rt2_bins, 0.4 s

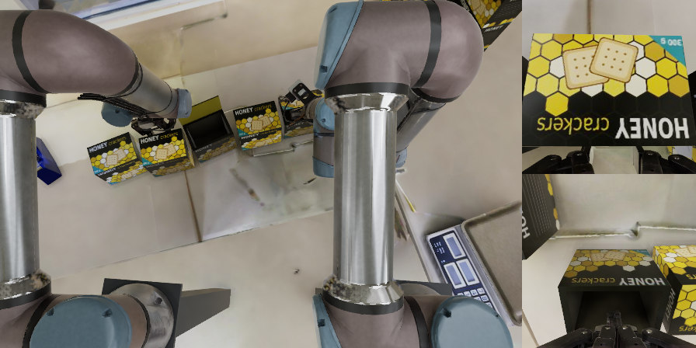R 598 -113 162, 49 11 -87, -21 98 0, 0. L 555 371 80, -24 -6 -97, -24 97 0, 43. Camera 76 -2 1160, 30 3 -95, 0 -100 -3

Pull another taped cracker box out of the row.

0 133 129 134 128 128 128 255 110 124 128 128 128 128 128
